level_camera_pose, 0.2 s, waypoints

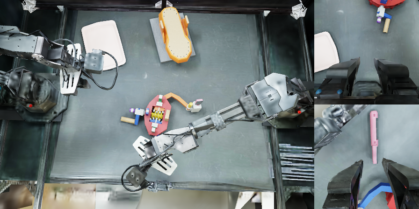R -5 884 56, -9 99 -12, -77 0 64, 31. L -212 738 291, 32 95 -1, -2 0 -100, 25. Camera 937, 1 96 28, 100 -1 0
R499721264491599488423500564031 L447684323532595499498500400025

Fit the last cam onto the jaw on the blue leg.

R497722264490599487425501566032
